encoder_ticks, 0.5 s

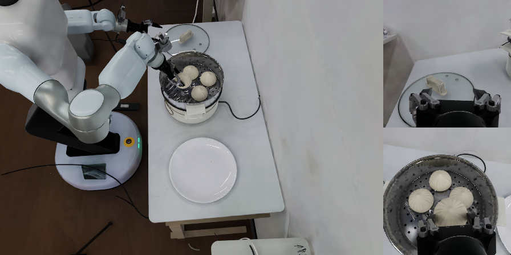R joints 33 51 -75 109 139 -20 60, 530 -72 241, 49 12 -86, 24 -97 -1, 67. L joints 94 -77 -48 -112 -6 12 15, 440 340 121, 93 -3 -38, -9 -98 -15, 90. Camera 514 -785 1184, 4 45 -89, 100 -9 0
2420,2625,1194,3289,3630,1816,2734,67,3112,1167,1507,779,1983,2185,2223,90

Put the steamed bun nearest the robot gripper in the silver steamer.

2317,2677,1183,3239,3542,1859,2711,40,3112,1167,1507,779,1983,2185,2223,90
